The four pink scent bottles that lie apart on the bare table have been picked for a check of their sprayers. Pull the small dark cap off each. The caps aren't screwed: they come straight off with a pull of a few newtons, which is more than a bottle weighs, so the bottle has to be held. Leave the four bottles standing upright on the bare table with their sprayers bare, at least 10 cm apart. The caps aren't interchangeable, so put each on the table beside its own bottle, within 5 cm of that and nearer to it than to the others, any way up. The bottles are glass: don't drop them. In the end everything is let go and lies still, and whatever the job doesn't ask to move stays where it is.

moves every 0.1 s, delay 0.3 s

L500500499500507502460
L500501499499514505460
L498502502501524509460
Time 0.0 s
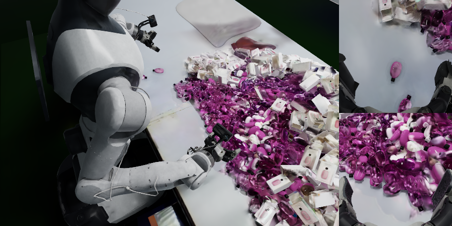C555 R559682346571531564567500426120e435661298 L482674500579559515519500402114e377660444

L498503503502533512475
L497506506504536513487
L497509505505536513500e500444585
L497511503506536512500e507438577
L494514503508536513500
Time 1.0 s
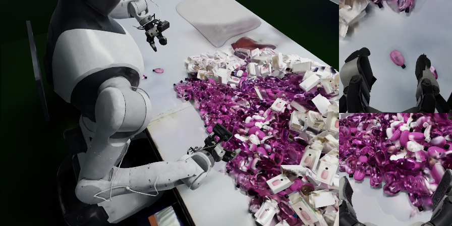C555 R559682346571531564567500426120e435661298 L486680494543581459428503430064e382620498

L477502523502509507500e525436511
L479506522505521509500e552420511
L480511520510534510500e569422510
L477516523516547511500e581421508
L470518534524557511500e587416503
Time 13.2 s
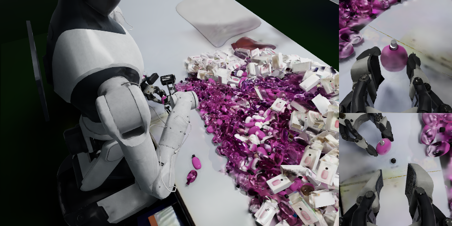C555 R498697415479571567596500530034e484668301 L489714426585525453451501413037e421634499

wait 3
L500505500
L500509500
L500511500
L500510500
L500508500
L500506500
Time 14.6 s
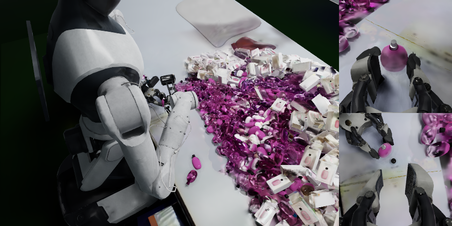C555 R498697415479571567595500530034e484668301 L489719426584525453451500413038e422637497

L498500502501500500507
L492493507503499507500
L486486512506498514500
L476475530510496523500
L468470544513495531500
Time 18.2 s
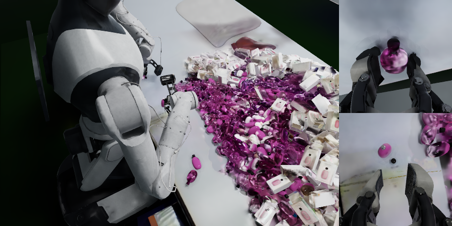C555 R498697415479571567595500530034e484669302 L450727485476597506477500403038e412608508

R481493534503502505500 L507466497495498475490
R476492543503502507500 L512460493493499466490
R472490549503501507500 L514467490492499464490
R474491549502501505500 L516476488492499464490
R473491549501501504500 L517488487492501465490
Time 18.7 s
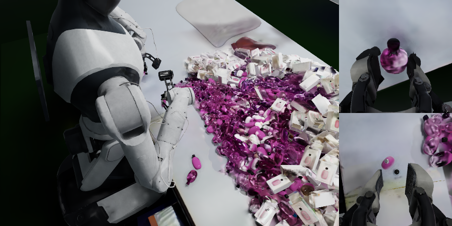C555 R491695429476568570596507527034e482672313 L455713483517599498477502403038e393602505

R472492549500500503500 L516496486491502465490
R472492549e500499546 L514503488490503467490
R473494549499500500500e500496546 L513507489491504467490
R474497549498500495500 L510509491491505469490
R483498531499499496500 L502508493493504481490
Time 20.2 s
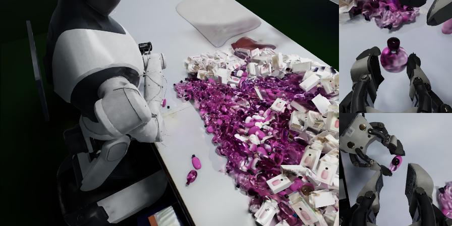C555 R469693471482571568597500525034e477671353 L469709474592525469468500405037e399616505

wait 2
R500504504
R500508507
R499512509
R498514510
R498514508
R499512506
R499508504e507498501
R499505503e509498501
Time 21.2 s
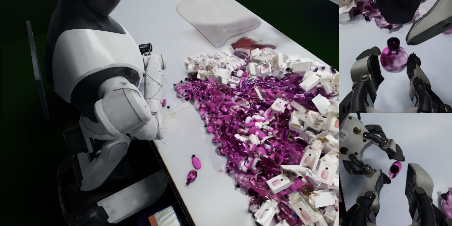C555 R468699475482571568597500525034e478670355 L469709474592525469468500405037e399616505

R501503501500500500466
R501503499500500500466
R501502499500500500478
R501502499500500500487
R501501499500500500487
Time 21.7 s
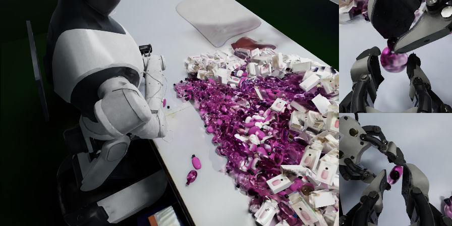C555 R468701476482571568597501525014e479669355 L469709474592525469468500405037e399616505

R501501499500500500487
R501499499
R501497499
R500493499
R500489500
R500485501
R500483502 L500501502
R506484493500500500490e511499496 L500502502
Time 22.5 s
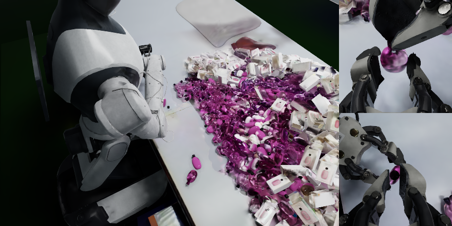C555 R468699475482572568597501525014e480669355 L470709473592524468467500406037e399616505

R512486483500500500490e514501488 L499504504
R523514467495501497490
R528536458491501497490
R522555463486501497490
R516563474484501497490
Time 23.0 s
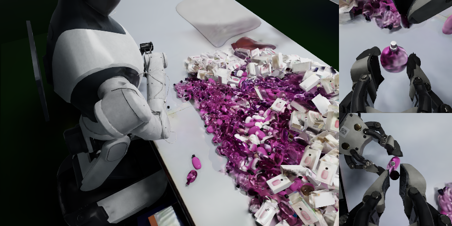C555 R474699466484576564597500524014e483669352 L470709474592525469468500405037e399616505

R506551486486500497490
R503534495489500497490
R498517502495500499490
R499514502
R499510502
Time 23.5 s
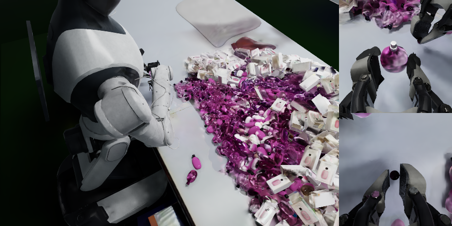C555 R480722456489588546597500523014e486670347 L470709474592525469468500405037e399616505

R498507501
R497502502501499500522
R498500501500499500522
R498498500500500500518
R498496501
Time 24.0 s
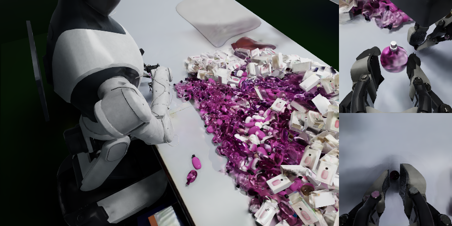C555 R481727457489589545597500523016e485670350 L470709474592525469468500405037e399616505

R499486500
R499479497501500501500
R501464494506500502500 L503500490
R504454489509500503500 L505501481
R506449485515499504500 L508504469
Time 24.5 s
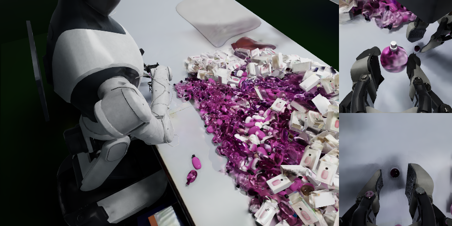C555 R481722456489589545597500523034e486670347 L470709474592525469468500405037e399617505

R506449483519499504500 L509507463500500501490
R505464484516500503500 L508509467
R503476489511500503500 L506510476500500501490
R501490495505499502500 L503509488e501510497
R500496499 L501507494e498507497
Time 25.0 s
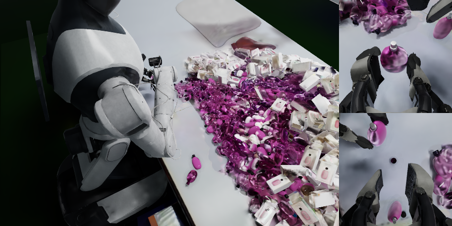C555 R483699449483574566597500524034e488672334 L474711460592525469468501405037e402621505

L499505499
L499503500
hold
hold
hold
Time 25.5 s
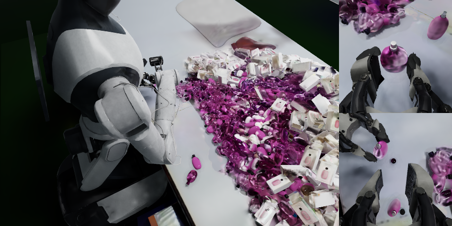C555 R484698448482572567597500525034e489672330 L474713457592526469468501405037e404625503

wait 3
R500500498498494499529 L500505500
R501500495495487498529 L500509500
R509502480490476495519 L500510499
R514502467487468492500 L500510499
R525504451487468489500 L500508500
R526505439489468488500e556464480 L500505500
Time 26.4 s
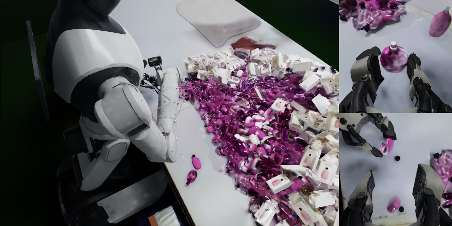C555 R481698444469576557589502546062e495669330 L474716457591526469468501405037e404626503

R527506432491471488500e553460466 L500502500
R528506430492473487500 L500501499
R526506430493475487500 L500500500500500500527
R525505430495476488500 L500499500500500500527
R526505428496476488500e554381469 L499498500500500500524
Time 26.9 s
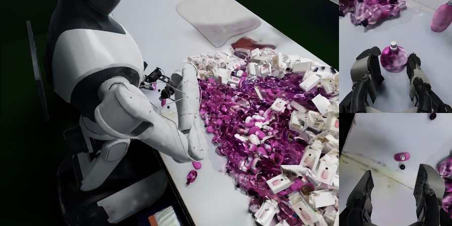C555 R491700414462590522551500586063e518651323 L474719457591526469468501405037e406629502

R532506419495474486500e538374475 L498498501500500500506
R535507410495473485500e517388472 L492489504500504501500
R535507406496473485500e499410465 L486480507500508502500
R532506408497473486500e485437454 L486464521503515505500
R527505414499473487500e474459447 L488452531505521507500
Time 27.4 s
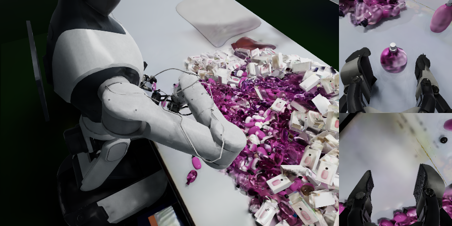C555 R500704384474596505513498599063e533617308 L473717457590526466465500406063e402624503

R524507418501472487500e467464446 L507449547511521511500
R522509418503470487500e462459451 L522454550515520515500
R521511416505465485500e461450462 L526465536514514510500
R521513414506461485500e467444482 L518480520511508505500
R516516423509457485500e484450505 L506493505505503503500
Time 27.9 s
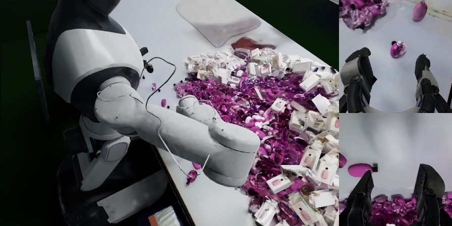C555 R513707349495600500470499595063e527592293 L469700471564549442434497425063e389604505

R513518429510455485500e501464523 L503496502
R505515447506467490500e511483527
R499511468502482496500
R498506492501492499500
R500502496e505501508
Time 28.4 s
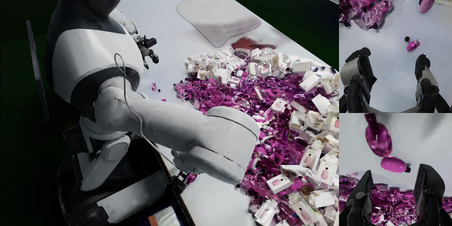C555 R521715322514597519420500560063e521577291 L473695476558558443430500429063e384600503

Re504499507
hold
hold
hold
hold
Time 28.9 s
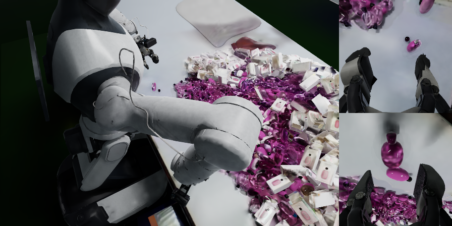C555 R521716320514597521416500554063e525577296 L473694476558558443430500429063e384600503

R501504500
R502508499
R503515499500502500500e513516513
R503520500e517521518
R501521500
R501519501
R502514501e512515517
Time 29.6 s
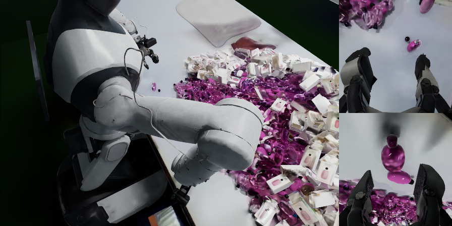C555 R522721321514597521417500556063e528581298 L473695476558558443430500429063e384600503

R501510500e513511525
R500506499500499500460
R499503499500500501460
R500501499500500500460
R501500499499500500463
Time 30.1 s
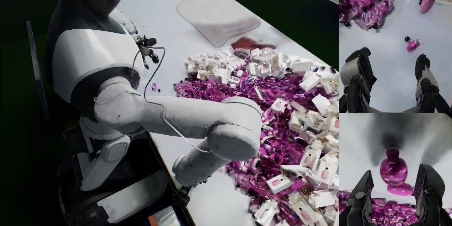C555 R522727322514597521417500556044e532588305 L473695476558558443430500429063e384600503

R501500499499500500463
R500500499500500500463
R500489501501504507490 L500500500500500500471
R499478503502507513490 L500500500500500500471
R503468514504512521490e494462520 L500500500500500500481
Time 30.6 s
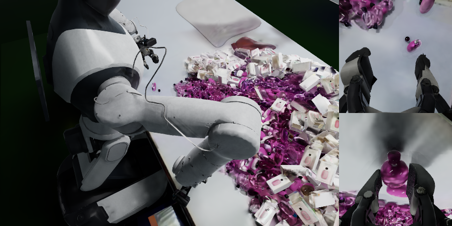C555 R522727322514597521417500556037e532586306 L473695476558558443430500429063e384600503

R501465523506518529490e493467520
R505471531505520530490
R504479535505522530490
R501486540505522530490 L505499487499501498500
R499492540504523530490 L510497475499501496500
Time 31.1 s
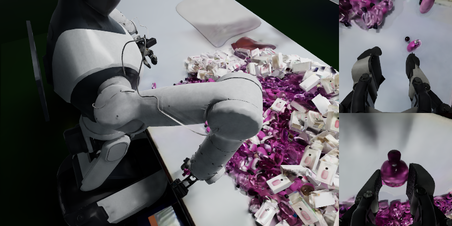C555 R519714329477593529444463574037e531578311 L473695476558558443430500429035e384600503

R497496542504524530490 L517495451498501494500
R496498541504525530490 L522494435497501493500
R495500540504526529490 L523493424496502494500
R495501540503527529490 L523494425496502495500
R495502539503528529490 L523494425495502497500
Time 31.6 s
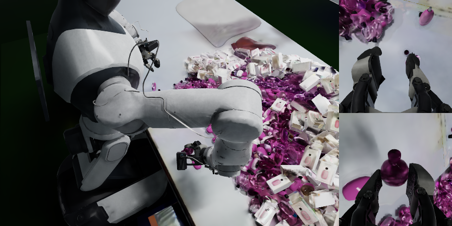C555 R517708350448568552508443582037e534587311 L481693461564552443430507428035e389602504

R495502538503528528490 L522494425495501498500e540530503
R494503535503529527490 L523494425497501500500e541535498
R495503533503531526490 L524494425497500503500
R495503528503532525490 L525493425499501506500
R494503526503533524490 L525494426500501507500
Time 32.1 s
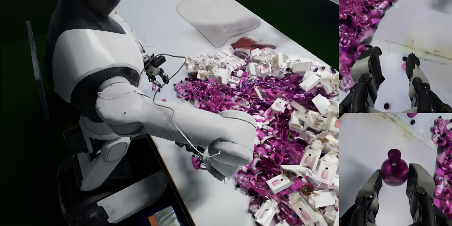C555 R516708371456539581571461558037e534605304 L494691426566547441431507428035e409613506

R494502520503535521490e482528472 L527496426505502510500e568538469
R494501516502536519490e479527472 L528501427509502514500e574535455
R495500508502527514490 L523499447509502512500
R495499504502516508490 L515501468509502509500
R498499501501508503490 L510501489506500504500
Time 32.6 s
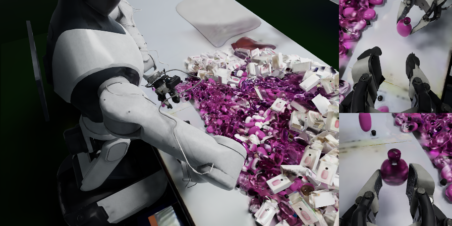C555 R516710383504526597600495497037e528619295 L508691389554565447430500428035e439628496

R498499500 L505498494
hold
hold
hold
hold
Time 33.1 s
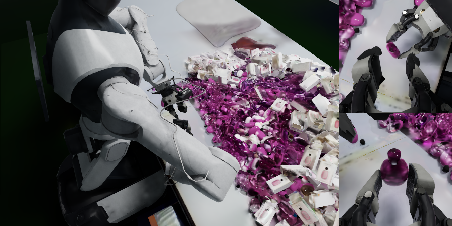C555 R515710383513525596599500486037e525623292 L511692384550571451430500429035e453631487

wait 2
L504504498
L508508496
L509512493
L508514492
L506514494
L504513495
L502510496
